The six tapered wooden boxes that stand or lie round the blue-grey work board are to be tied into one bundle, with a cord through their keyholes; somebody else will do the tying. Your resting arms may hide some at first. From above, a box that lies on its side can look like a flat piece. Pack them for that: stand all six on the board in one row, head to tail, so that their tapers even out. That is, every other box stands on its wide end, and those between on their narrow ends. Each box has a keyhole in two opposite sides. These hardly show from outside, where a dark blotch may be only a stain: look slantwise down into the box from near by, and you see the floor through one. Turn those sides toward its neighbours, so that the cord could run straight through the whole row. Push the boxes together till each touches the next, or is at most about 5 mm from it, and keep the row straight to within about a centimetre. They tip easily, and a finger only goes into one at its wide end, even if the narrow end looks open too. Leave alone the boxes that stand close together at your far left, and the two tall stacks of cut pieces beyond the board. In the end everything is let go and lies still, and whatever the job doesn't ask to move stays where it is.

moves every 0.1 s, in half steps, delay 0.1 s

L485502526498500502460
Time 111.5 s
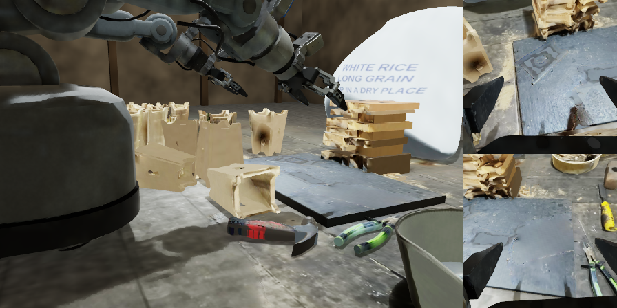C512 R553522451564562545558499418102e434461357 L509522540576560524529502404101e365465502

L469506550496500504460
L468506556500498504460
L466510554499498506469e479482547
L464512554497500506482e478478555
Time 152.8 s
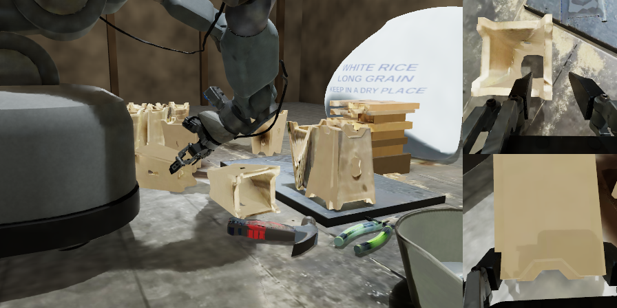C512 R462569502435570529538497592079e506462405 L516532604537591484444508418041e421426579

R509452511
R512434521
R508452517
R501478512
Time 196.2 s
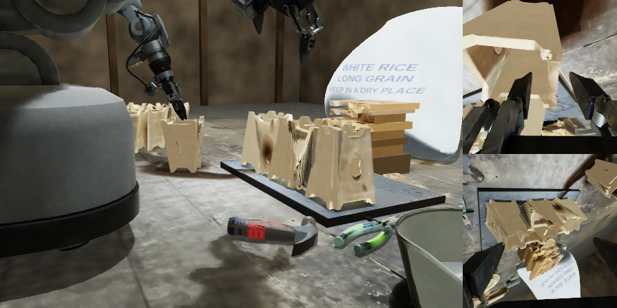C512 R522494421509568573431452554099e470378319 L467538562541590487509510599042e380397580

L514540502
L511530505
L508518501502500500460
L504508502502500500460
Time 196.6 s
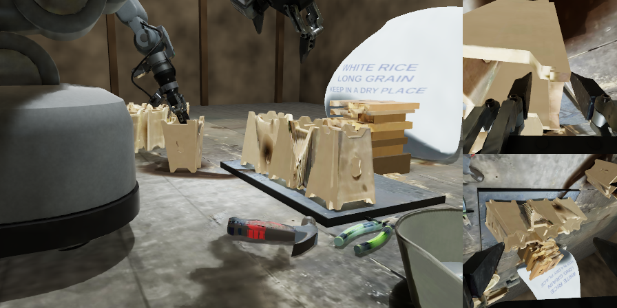C512 R522494421509568573431452554099e470378319 L469545562541591488509509599037e386404582

L502502500500500500469
L502500500500500500489
L502500498500500500494
L502500498500500500494
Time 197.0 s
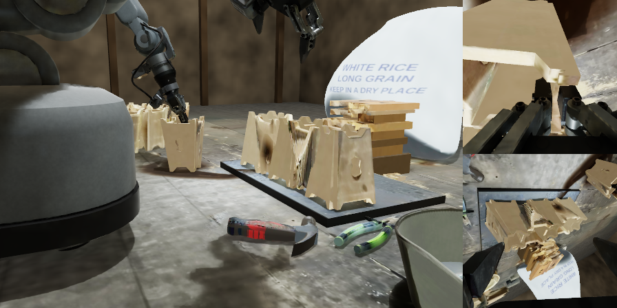C512 R522494421509568573431452554099e470378319 L470546562541591488509509599007e386404582

L502500498500500500494
L502486498
L502472498
L506450501
L512434501
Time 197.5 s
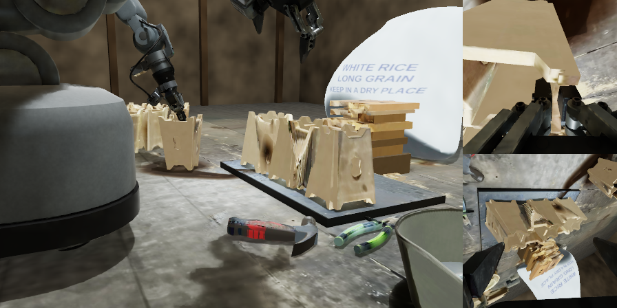C512 R522494421509568573431452554099e470378319 L468544562539591488509509599007e385403581

L514454500
L514480496
L508496499
L508496499
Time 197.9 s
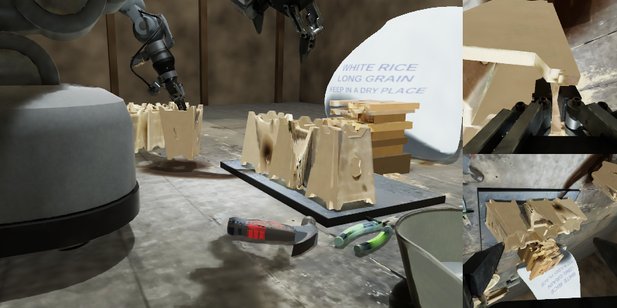C512 R522494421509568573431452554099e470378319 L469536562540591488509509599007e381398581

L508496501
L508496501
L508496501
L508496501
L508496501
L506496501
L504498500
hold
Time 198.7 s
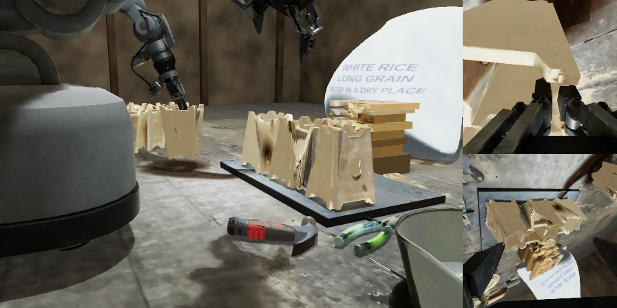C512 R522494421509568573431452554099e470378319 L469536562540591488509509599007e381398581

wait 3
L531496510500492500494
L559492521500482500494
L550490518500488498494
L545494521500490498494
L551498526500486502494
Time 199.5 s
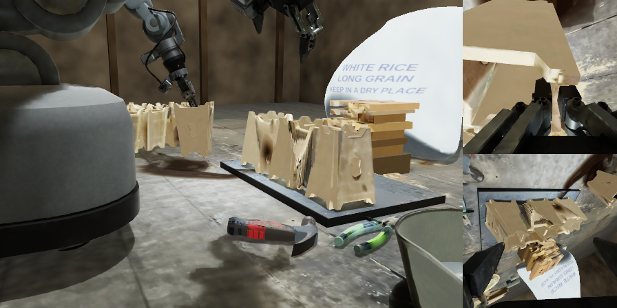C512 R522494421509568573431452554099e470378319 L477534564542590491501509600007e384400581

L568494528502484500494
L572492530502482498494
L566498531502480500494
L560498527502484500494
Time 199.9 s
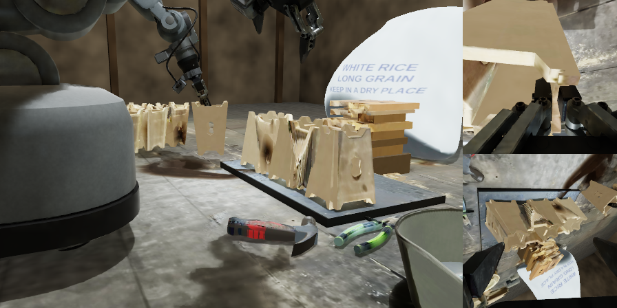C512 R522494421509568573431452554099e470378319 L489534569542591496488510599007e390406582

L561500525500482500494
L564502529500476500494
L551500522502484498494
L548502519502482500494
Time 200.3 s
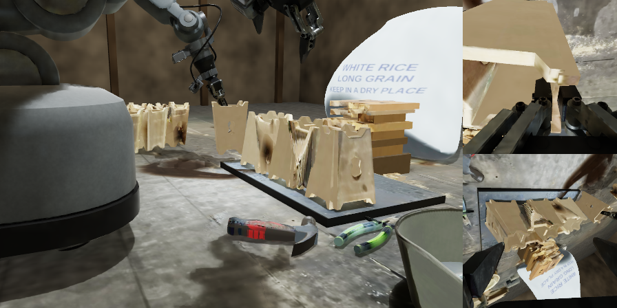C512 R522494421509568573431452554099e470378319 L500534574542591502474510596007e398412583

L552510518502476502494
L560512499500478498494e541550489
L545518491500480498494e533548488
L519518490500486500494
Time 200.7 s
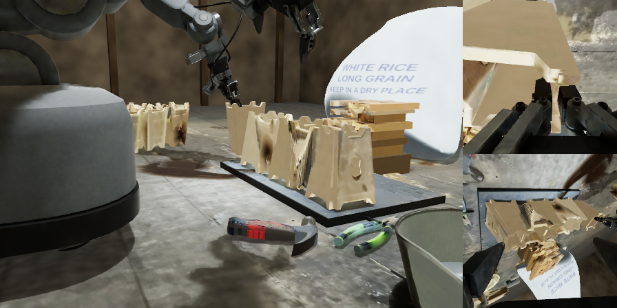C512 R522494421509568573431452554099e470378319 L509535576542590508462510592007e404417582

L512514484
L510512485
L510512479
L506510483
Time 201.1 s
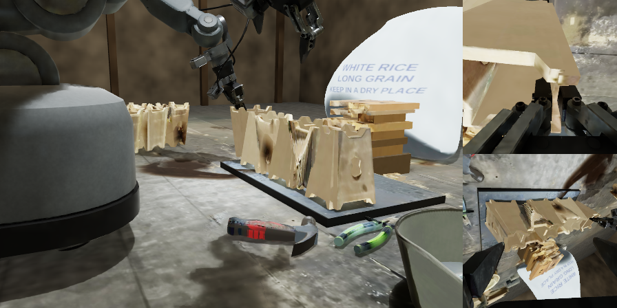C512 R522494421509568573431452554099e470378319 L513538572542590510457510590007e408422581

L503508488
L503508488
L501506492
L503506490
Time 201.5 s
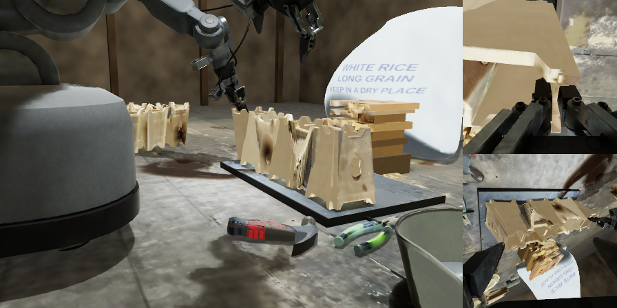C512 R522494421509568573431452554099e470378319 L514539569542590511456510590007e410424580

L503508488
L504508483
L502506486
L501506490
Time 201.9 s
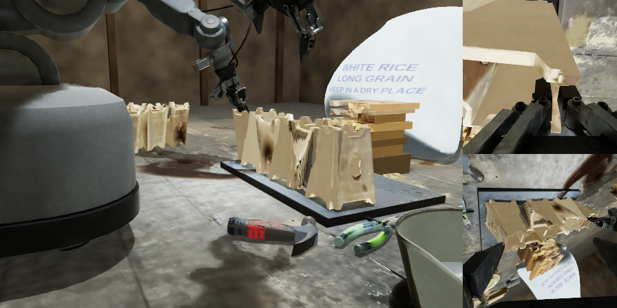C512 R522494421509568573431452554099e470378319 L515539568541590511456509589007e411425580

L499504492
L499504492
L499504492
L499504492
L499504492
L499502492
L499502494
L500502496
L500500496
L500502496
L500504496
L500504496500502500524
L500504496500502500524
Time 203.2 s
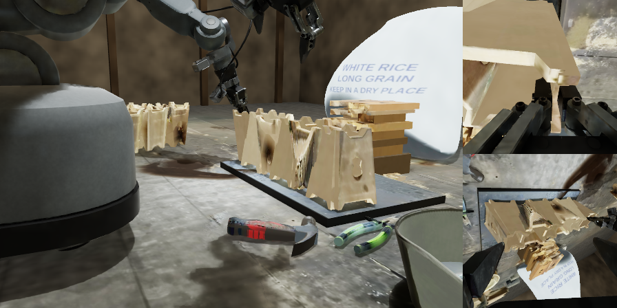C512 R522494421509568573431452554099e470378319 L515540567541590511456510590008e411426579

L498502500500500502520
L495502507500500502506
L497502508
L495502511
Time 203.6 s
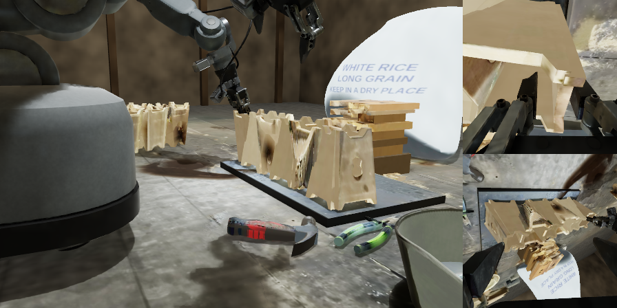C512 R522494421509568573431452554099e470378319 L515540565542590509457511590030e412426579

L495502513
L485476508
L474452505
L468426502
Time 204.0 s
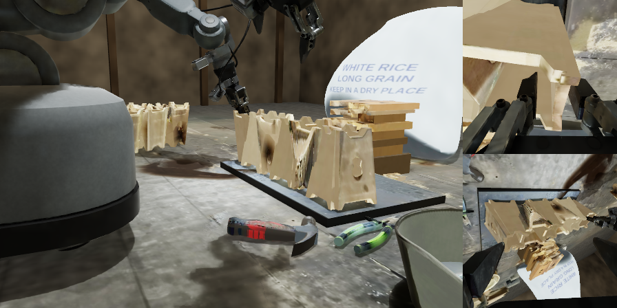C512 R522494421509568573431452554099e470378319 L514540565541591509457511590030e411425580

L467414496
L473400495502500500530
L479392496502500500530
L494428501502500498521
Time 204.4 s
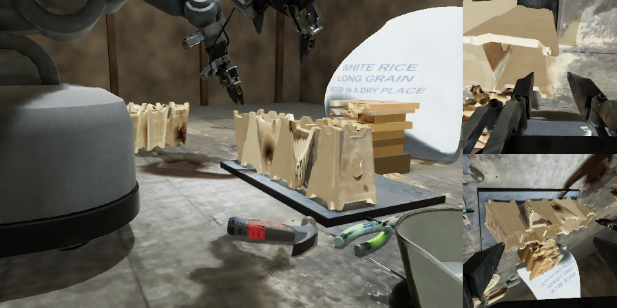C512 R522494421509568573431452554099e470378319 L507521564540591509456510589046e402416582

L498474504502500498505
L495500507
L493502509
L493502509
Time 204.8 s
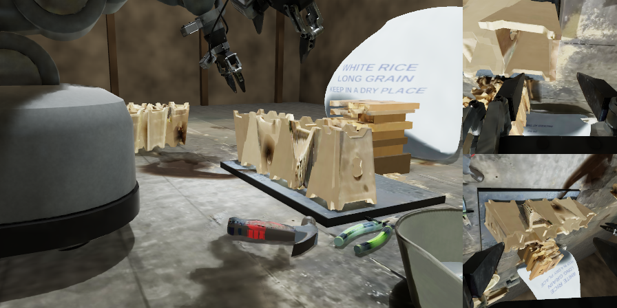C512 R522494421509568573431452554099e470378319 L508515564542590509457511590059e399412583

L493502509
L493502509
L493502509
L495502507
L496500504
hold
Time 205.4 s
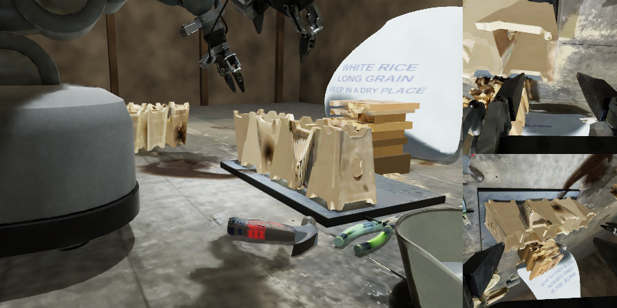C512 R522494421509568573431452554099e470378319 L507515564542590510457510590059e399412583

hold
hold
hold
hold
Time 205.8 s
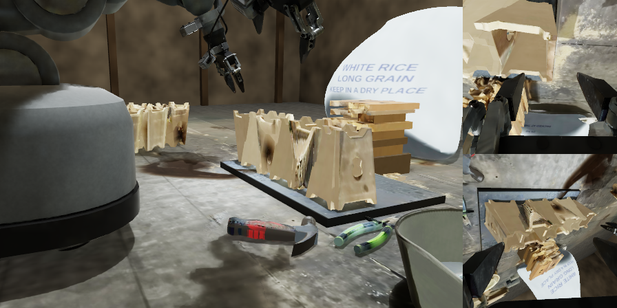C512 R522494421509568573431452554099e470378319 L507515565541590510456510589059e399412583

hold
hold
hold
hold
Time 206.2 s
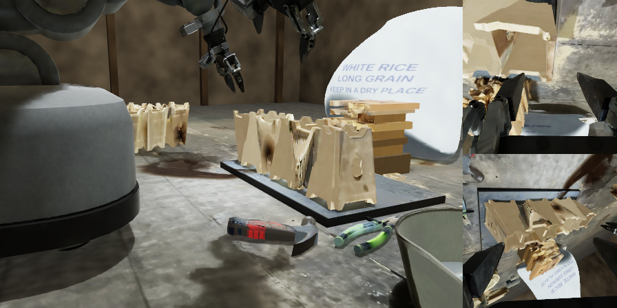C512 R522494421509568573431452554099e470378319 L507515565541590510457510590059e399412583

hold
hold
hold
hold
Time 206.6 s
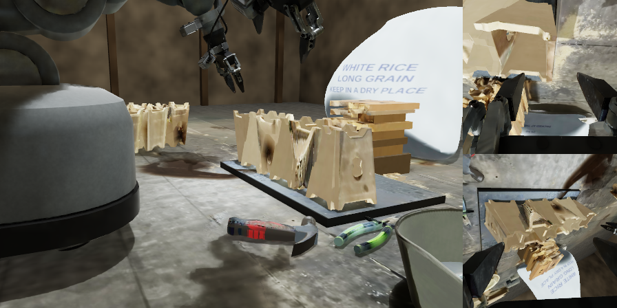C512 R522494421509568573431452554099e470378319 L507515565541591510457510590059e399412583

done
